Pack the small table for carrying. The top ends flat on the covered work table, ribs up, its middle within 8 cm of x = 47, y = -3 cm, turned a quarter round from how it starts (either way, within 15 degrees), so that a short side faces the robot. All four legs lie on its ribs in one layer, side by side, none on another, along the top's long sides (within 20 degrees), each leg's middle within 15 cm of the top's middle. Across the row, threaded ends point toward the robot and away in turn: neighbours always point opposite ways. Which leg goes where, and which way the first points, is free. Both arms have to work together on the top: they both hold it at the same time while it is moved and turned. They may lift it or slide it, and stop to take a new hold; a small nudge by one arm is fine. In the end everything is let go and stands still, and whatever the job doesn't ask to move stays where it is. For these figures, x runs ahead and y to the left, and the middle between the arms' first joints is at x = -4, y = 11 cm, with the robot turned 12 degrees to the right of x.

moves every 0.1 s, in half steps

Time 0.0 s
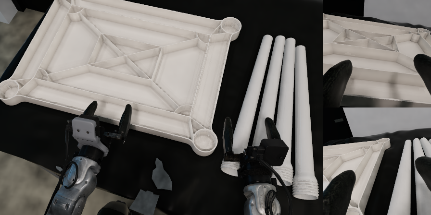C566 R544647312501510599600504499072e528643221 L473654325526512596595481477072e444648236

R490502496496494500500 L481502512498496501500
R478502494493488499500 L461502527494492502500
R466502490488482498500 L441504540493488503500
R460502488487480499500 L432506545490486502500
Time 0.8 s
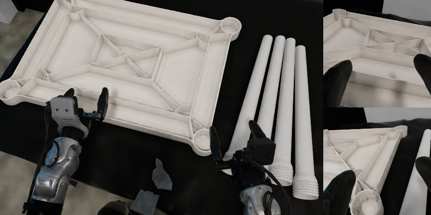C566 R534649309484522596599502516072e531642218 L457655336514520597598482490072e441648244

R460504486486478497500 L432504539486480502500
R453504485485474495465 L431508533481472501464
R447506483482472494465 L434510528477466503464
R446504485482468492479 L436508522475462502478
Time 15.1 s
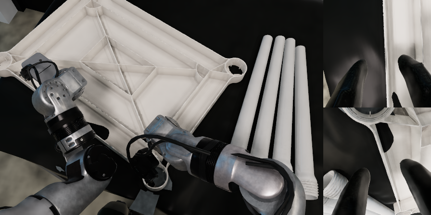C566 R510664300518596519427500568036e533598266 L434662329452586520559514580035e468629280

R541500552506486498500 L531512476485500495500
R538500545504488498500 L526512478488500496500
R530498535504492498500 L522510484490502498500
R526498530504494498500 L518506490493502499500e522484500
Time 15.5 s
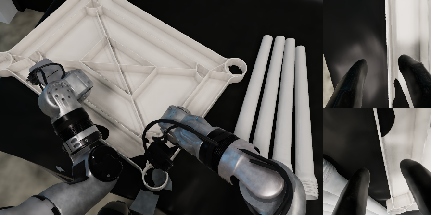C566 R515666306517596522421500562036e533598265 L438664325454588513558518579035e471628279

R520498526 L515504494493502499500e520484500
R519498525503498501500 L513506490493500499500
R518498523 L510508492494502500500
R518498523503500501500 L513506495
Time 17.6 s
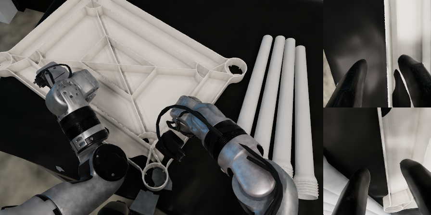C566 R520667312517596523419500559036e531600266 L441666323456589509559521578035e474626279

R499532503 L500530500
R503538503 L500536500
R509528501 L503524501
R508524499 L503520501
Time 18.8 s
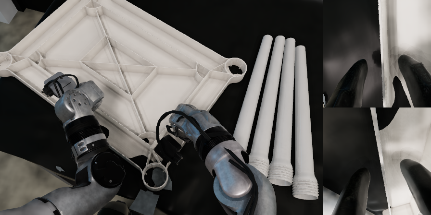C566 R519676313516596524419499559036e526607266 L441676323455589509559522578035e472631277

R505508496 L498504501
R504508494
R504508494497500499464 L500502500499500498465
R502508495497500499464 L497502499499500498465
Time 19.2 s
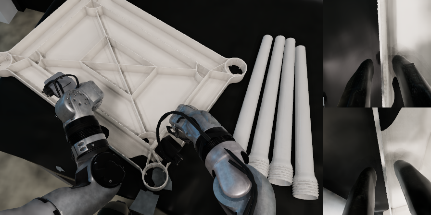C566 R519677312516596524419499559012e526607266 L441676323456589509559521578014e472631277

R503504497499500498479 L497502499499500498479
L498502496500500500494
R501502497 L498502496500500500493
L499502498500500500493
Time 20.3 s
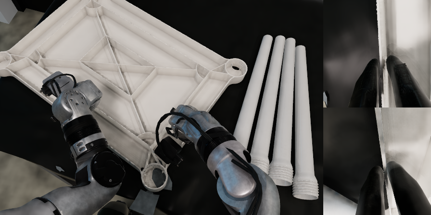C566 R519675311516596523419500559003e527606266 L441675323457590509560521577007e471630277

R474460494499508503498 L476460510501506502494
R452470489500514504498 L456468520505510502494
R436476487498516505498 L444474527508514503494
R427480485499520507498 L436482533510518504494
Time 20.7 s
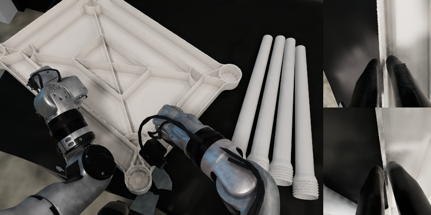C566 R510673307516597519423501564003e526604267 L433671325457589512565522573007e466630280

R424482484497524508498 L435486536509520505494
R438484487499522507498 L448488530508518503494
R438484487496524506498 L452490531508520503494
R434484482496524506498 L451492533509522505494
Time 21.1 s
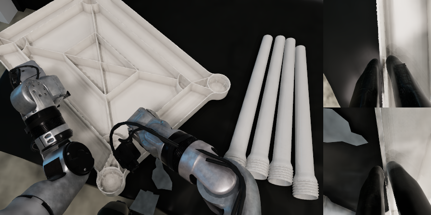C566 R498672303515598515431500572003e519606268 L423671329457588519573522565007e456632282

R442484485497524508498 L455490534509520505494
R440486481495526509498 L463492537510522502494
R434488476493528509498 L462492539510524502494
R437488479496524510498 L465492536510520502494
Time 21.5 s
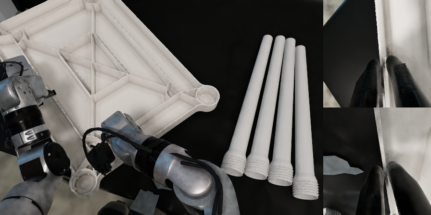C566 R486672299513599510440499580003e511607267 L415671333457587526581523554007e445631282

R438488476494528511498 L474492541512524502494
R432490472493532514498 L476494547513528501494
R441490477494530511498 L477490540512524502494
R443490478495532513498 L492492544513528501494
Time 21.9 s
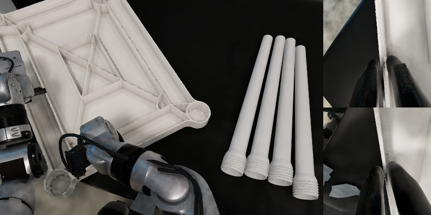C566 R475671294509599505453499588003e504608266 L410670339461585536588523542007e436629281

R440490475494536516498 L499492550515532500494
R441492473495542519498 L512494556515538500494
R449492476495542519498 L526492556515540500494
R462494477497542519498 L546492554516540498494
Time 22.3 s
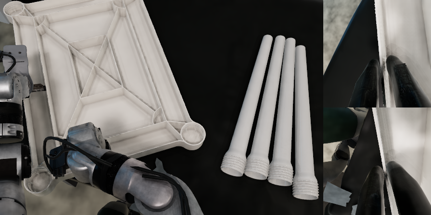C566 R467671289501600501474500597004e499610263 L412671346469582548595523522007e432626281

R469494478498542520498 L561490553516540498494
R482492482500538520498 L575488549516538498494
R492490486501534517498 L582486546514536496494
R494490492502524514498 L569486536514526496494
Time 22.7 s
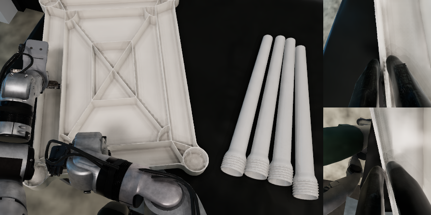C566 R465672285493600500497500600004e501613263 L424671353481579558598522502007e434626282

R498490494502520514498 L562486530511522495494
R498488496504516514498 L558486526511518495494
R497488497503514512498 L551486524509516496494
R497490499502512510498 L546490522509512496494
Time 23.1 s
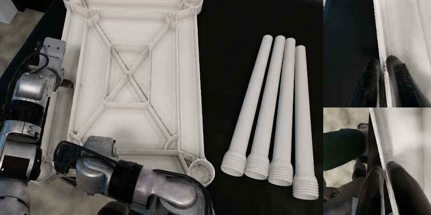C566 R467672284489599501508500600004e506615263 L433671355488578562597522491007e436627283

R497494503504508509498 L536490520508508494494
R494492502503506507498 L528490516507506495494
R493496503503504507498 L521496513507504495494
R491500504503502507498 L514500512507502495494
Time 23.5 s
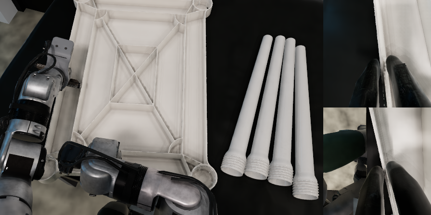C566 R468673284488599502512500599004e507617263 L437672357491577563597522488007e438627283

R491504504503502507498 L514502512507502495494
R489504505502500506497 L508504510505500496494
R489506505 L506506508
R489506505 L503506507
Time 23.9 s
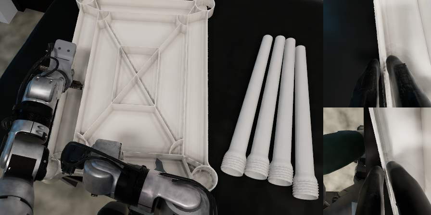C566 R468675284487599502513500599004e507618262 L438675357492576564597521488007e439628283

R488502503502498506497 L503502507
R488498503502498506497 L502498506
R488494503 L502494506
R490492502 L502492506
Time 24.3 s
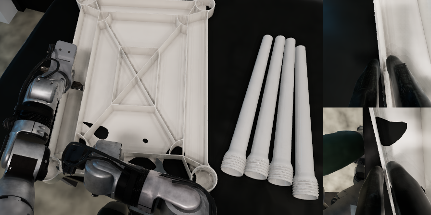C566 R468676284487599502513500599004e507619262 L438676357492576564597521487007e439628283

R490492502 L502492506
R489492500 L502492506
R490494502 L504494505
R489494500 L504494505
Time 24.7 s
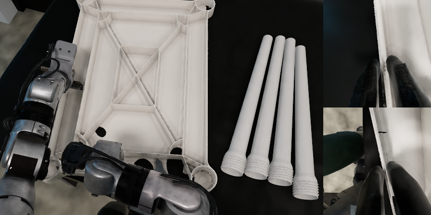C566 R468676284486599502513499599004e507619262 L438675357492576564597521488007e439628283

R491496499 L503496503
R494496500 L503496503
R494498500 L505498502
R496498500 L504498500
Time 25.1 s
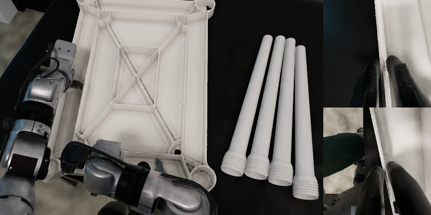C566 R467675284485599503513499599004e507619262 L438675358491576565597521489007e440627283

L503498501
L504498500
hold
hold
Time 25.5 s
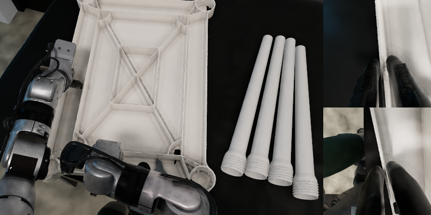C566 R467675284485599503513499599004e507619262 L438675358491575565597521489007e440627283

hold
hold
R500500500500500500534 L503500501500502500530
R500500500500500500534 L503500501500502500530
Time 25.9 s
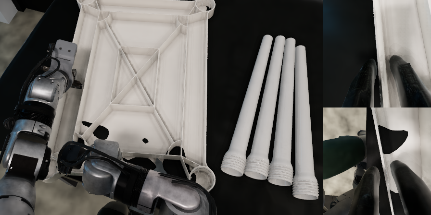C566 R465674284483598503511499599022e507619262 L439675358492576564597520488023e440628283

R508504499498504496523 L498498501500500500521
R513508501500504494500 L494496502
R513506501500504496500 L494496502
R509504501 L494496502
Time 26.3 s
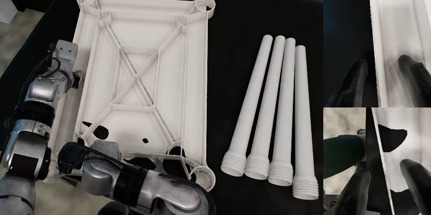C566 R466675284485599503512499599036e507619262 L439675358492576564597520487035e440628283

R504502500 L496498502
R502486499500500506500 L501484502504500500500
R499468498500500515500 L504468500
R500440500502500530500 L511444500508502499500
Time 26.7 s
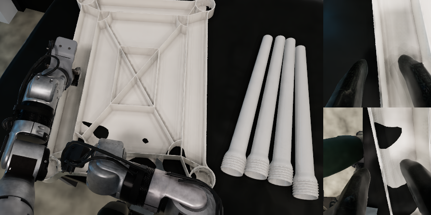C566 R467672285480598505512498599036e511619262 L439671358492574567597521488035e439628283

R502424499502502540500 L513430495508502499500
R521436509503506540500 L513440495506502498500
R543458521504510535500 L510456494504500498500
R549474525505510528500 L504474494
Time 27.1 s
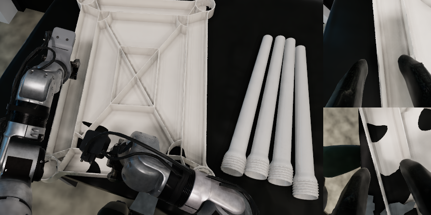C566 R474664288462592509520499598036e524621261 L441661358493571570597521488035e437628283

R552478531506510526510 L504482498
R552480532506510526510 L501494497
R561484537506514526505
R563484537507516523500
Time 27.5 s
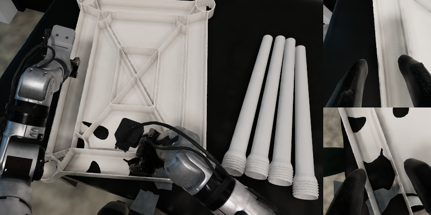C566 R485662294452586515528499596045e535623255 L442660358493571570597521488035e437627283

R564484539507518523500
R561484537508518520500
R565486536508526518500
R567486537508532514500
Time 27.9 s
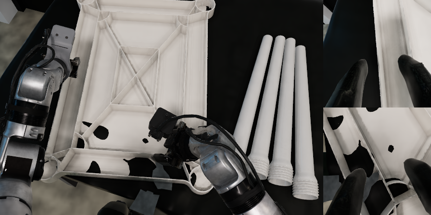C566 R497662300446581525542500591045e542624250 L442660358493571570597521488035e437627283

R548486528506526510500
R552486531506526510500
R563488532506532510500
R553490528506526508500
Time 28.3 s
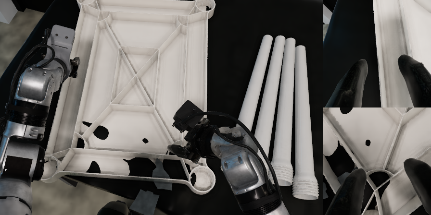C566 R507661305448578536557500582045e544625246 L442660358493571570597521488035e437627283

R553490528507528506500
R561490531507534506500
R569492530507542506500
R565492527503546503500
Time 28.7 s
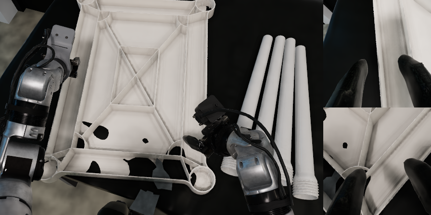C566 R517661310455575549573499568045e545626244 L442660358493571570597521488035e437627283

R560492525501546502500
R555492523501546502500
R554492521501544502500
R555494518500544500500
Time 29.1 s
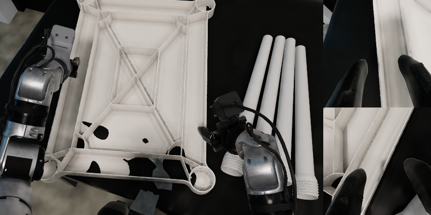C566 R526661314470575559589500546045e543627244 L442660358493571570597521488035e437627283

R555494518500544500500
R555498518498546501500
R554502515497546499500
R551502513495546498500
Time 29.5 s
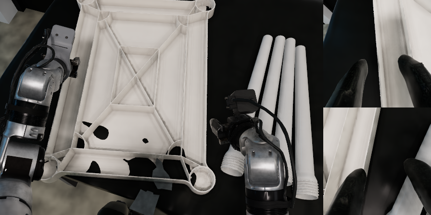C566 R535662317487577563598501520045e539629246 L442660358493571570597521488035e437627283

R548502512495544498500
R546504511493544499500
R545506509493544499500
R541504509493540499500
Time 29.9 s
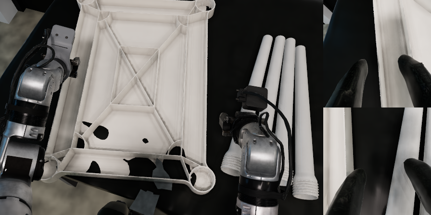C566 R542664319503580560600501493045e534629250 L442660358493571570597521488035e437627283

R532502504497528497500
R526500504497524497500
R522496506498522496500
R520498507497520499500
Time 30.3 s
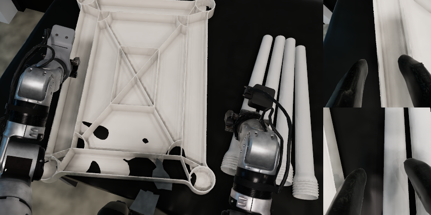C566 R546665320513582556597500478045e531628253 L442660358493571570597521488035e437627283

R522498506497518499500
R514494507499512498500
R513494510501512497500
R515492511501514497500
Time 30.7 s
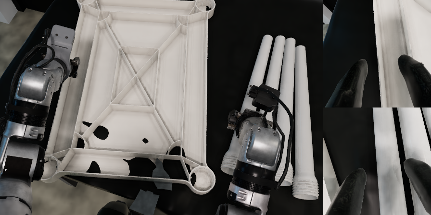C566 R549667320517583553595500468045e530627255 L442660358493571570597521488035e437627283

R513492510503512497500
R508490508503506497500
R504488509
R503488507
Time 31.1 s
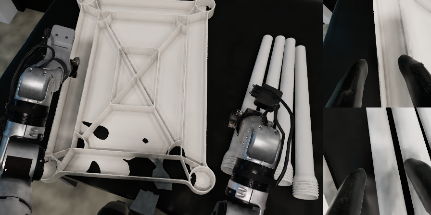C566 R550667320520584551593500464045e529626256 L442660358493571570597521488035e437627283

R502486510
R502486510505498496500
R501488508
R502492506
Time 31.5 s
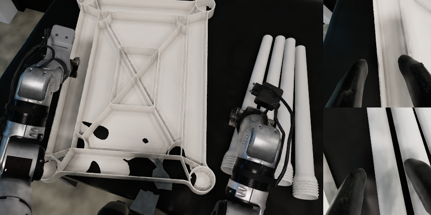C566 R550666320520583553593500464045e529626256 L442660358493571570597521488035e437627283

R501496502
hold
hold
hold
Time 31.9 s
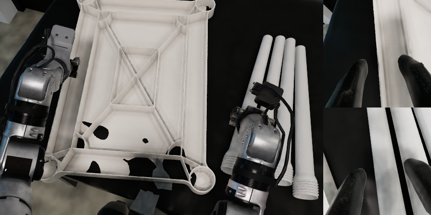C566 R550665321521582553593500464045e529626256 L442660358493571570597521488035e437627283

hold
R498522501
R497538503
R496542502
R496540500
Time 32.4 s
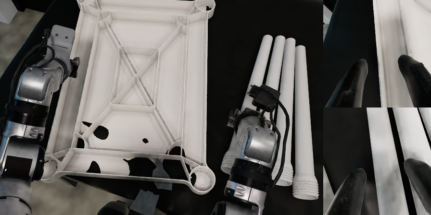C566 R550670321521582553593500464045e529626255 L442660358493571570597521488035e437627283

R497536499
R497534497
R497528497
R497524497
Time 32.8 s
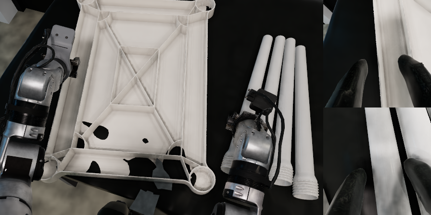C566 R550674321521582553593500464045e529627255 L442660358493571570597521488035e437627283

R497524497
R497522497
R497518497
R497516497
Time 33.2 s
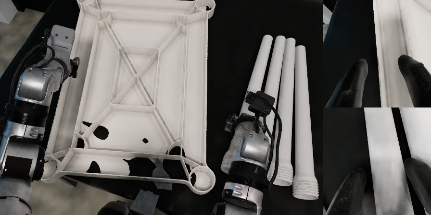C566 R550677322521582554593500464045e528627255 L442660358493571570597521488035e437627283

R497518497
R497514497
R497508497
R497504499
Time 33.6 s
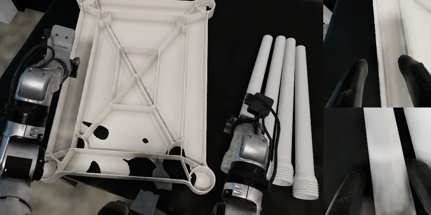C566 R550678321521582553593500464045e528627255 L442660358493571570597521488035e437627283

R497504499
R497504499498500501460
R497504499498500501460
R497504497498500501464
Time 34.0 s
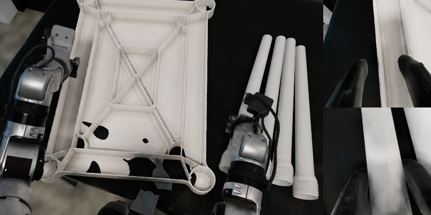C566 R550678322521582553593499464037e528627255 L442660358493571570597521488035e437627283

R497504497498500501464
R498502496498500501464
R499504498
hold
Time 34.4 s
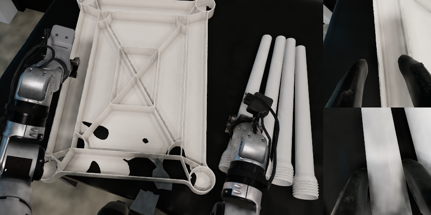C566 R550678322521582553593499464037e528627255 L442660358493571570597521488035e437627283

R499504498
hold
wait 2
R499482498 L506490498499506498500
R499464498 L513480495499512498500
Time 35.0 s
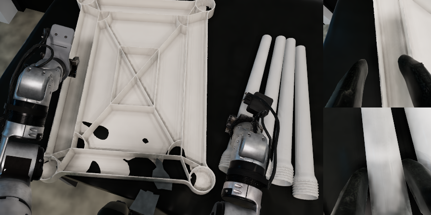C566 R550678321521583552593499464037e528626256 L442659358494571570597520487035e436627283

R499430498501496497490 L526464489497524497500
R498404505502492495490 L537456485494530496500
R496408510504482488490 L541450483493534494525
R490430508499474483490 L546448481493534494525
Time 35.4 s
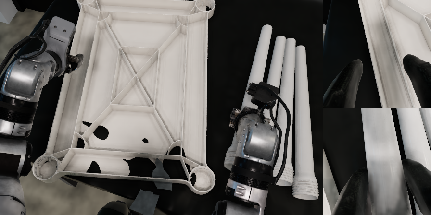C566 R549666320520583551595496470037e530625256 L447650356507573568594518470052e433622284

R487452510500466478490 L545450479491534495513
R486460512502464478490 L545450479491534495500
R484462513503464477490 L544452480490536496500
R479464513503462477490 L542452481490534496500
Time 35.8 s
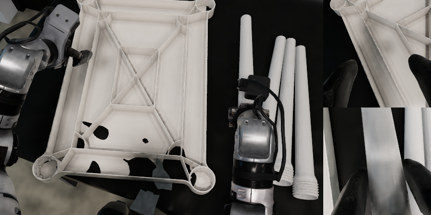C566 R547660321519582554598483491037e533624255 L454640352522575562586515451059e430614286

R480466510505462476490 L539460479490534496500
R480466510505460476490 L538468478490534496500
R479468511507460475490 L538480476490534496500
R479468511508460477490 L539488475491534495500
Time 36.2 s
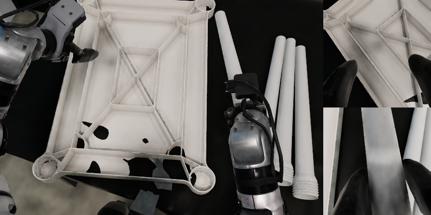C566 R544656321518579558594469513037e538623253 L461634348535578552574510434059e428607287

R474470511512458478490 L539496475494532496500
R474474506512458478490 L539496475494532496500
R470478506514456477490 L541492474496534495500
R473476507517458478490 L539492475496534495500
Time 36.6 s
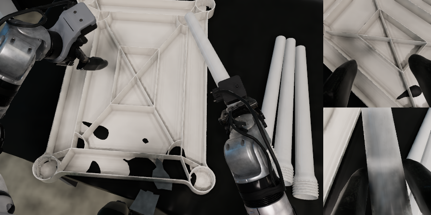C566 R540654320513575565583457534037e543622250 L468634343546579540559506420059e428605287

R474476506518458480490 L538494476496534495500
R477474507519460479490 L538494476496534495500
R476474506520460481490 L536494477496532495500
R474474504522458480490 L539494473496532495500
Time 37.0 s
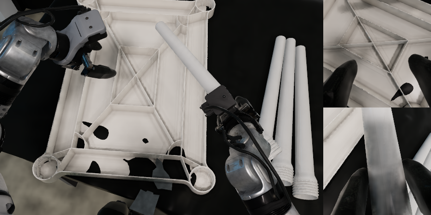C566 R536653319504569572567445549037e548621245 L474634337554580526541502409059e429605287

R472474501523458482490 L542494470496532495500
R471476499525458483490 L541492468496532495500
R471476497526458485490 L542492465495534493500
R471474497529458486490 L544492465495534493500
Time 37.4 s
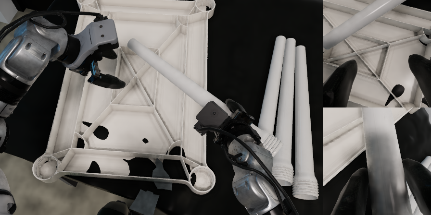C566 R532653317492562578548434558037e552621239 L481635330560579511522497403059e430605288

R469472498530458488490 L544492465497534493500
R468472496530458488490 L541494463498532494500
R469472493530460490490 L542498461497532493500
R475476491528462490490 L541500459497532493500
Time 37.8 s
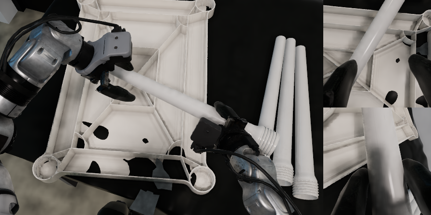C566 R526652315476553582528423558037e554620234 L488635322563578497502494400059e433606289

R482478494524474494490 L532496472497522493500
R485478495520478496490 L524500475498518494500
R488478496518482497490 L523502477496516495500e505496502
R491478495518482497490 L524502475495516493500e505494502
